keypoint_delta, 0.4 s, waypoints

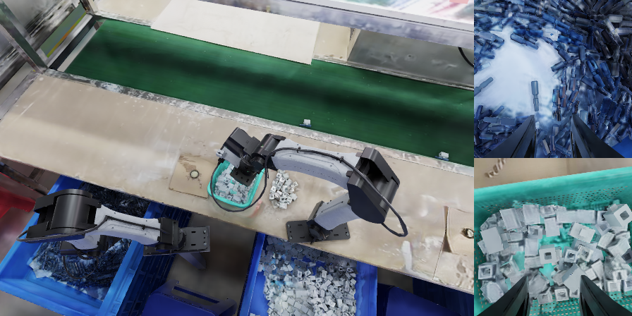R 10 800 361, -28 95 17, 49 -2 87, 41. L -477 1007 205, -30 89 35, 77 0 64, 30. Camera 889, 0 89 46, 100 0 0

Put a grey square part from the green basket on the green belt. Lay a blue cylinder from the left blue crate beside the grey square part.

R499501500502500501496500493 L491531493491496500501498503
